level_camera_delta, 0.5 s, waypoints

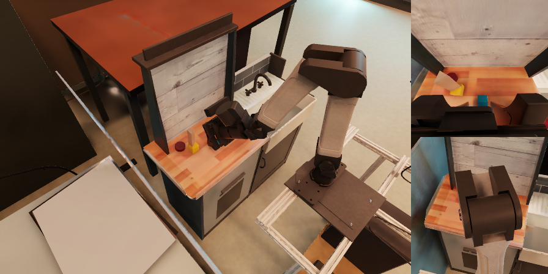R 35 697 574, -54 63 56, 73 1 69, 54. Camera 735, 0 76 65, 100 0 0

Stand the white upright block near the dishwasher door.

R438382467488499491508
